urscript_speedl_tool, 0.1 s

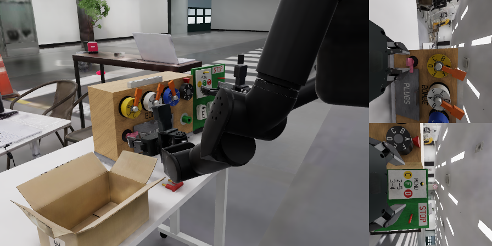R 99 279 1258, -69 -14 71, 71 0 70, 101. L -158 381 922, -72 12 69, 69 -1 72, 40. Camera 500, 0 33 94, 100 0 0

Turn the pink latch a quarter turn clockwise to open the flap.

speedl(in_tool([0.001, 0.001, -0.049, 0.00, 0.00, 0.00]), a=5) # right
rq_move(16) # right
speedl(in_tool([-0.004, -0.004, 0.022, 0.00, 0.00, 0.00]), a=5) # left
rq_move(164) # left
